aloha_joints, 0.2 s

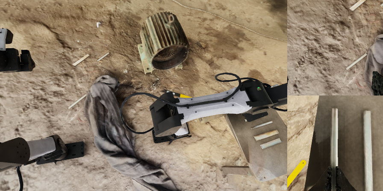R joints -91 57 66 -61 -7 -8, 18 -525 258, 12 -61 -78, -98 -17 -1, 7. L joints 12 77 99 -85 6 11, 272 307 320, 46 0 -89, -1 -100 -1, 94. Camera -103 -22 778, 40 -16 -90, -18 -98 10
[0.209, 1.344, 1.734, -1.484, 0.099, 0.189, 1.00, -1.580, 0.996, 1.153, -1.060, -0.118, -0.145, 0.08]

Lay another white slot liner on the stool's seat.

[0.209, 1.344, 1.734, -1.484, 0.099, 0.189, 1.00, -1.590, 1.000, 1.119, -1.002, -0.083, -0.107, 0.00]
